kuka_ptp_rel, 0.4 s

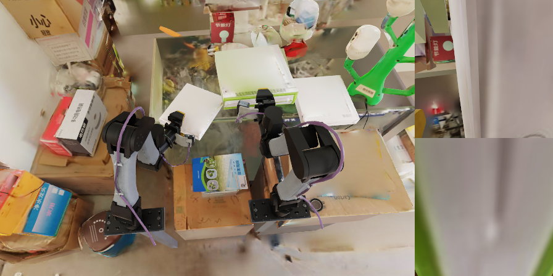R joints 6 91 20 65 7 -90, 400 -239 152, 100 -2 -9, 9 1 100, 47. L joints -20 124 27 81 14 93, 386 75 26, 80 -55 -26, -22 14 -97, 85. Camera -168 -7 896, 47 -2 -88, -8 -100 -2

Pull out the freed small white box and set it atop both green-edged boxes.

R: PTP_REL {A1 0.13, A2 -0.21, A3 0.10, A4 -0.31, A5 0.13, A6 0.00}
R: GRIP(4.1)
L: PTP_REL {A1 0.17, A2 -2.80, A3 -1.50, A4 2.07, A5 0.36, A6 -0.85}
L: GRIP(2.1)
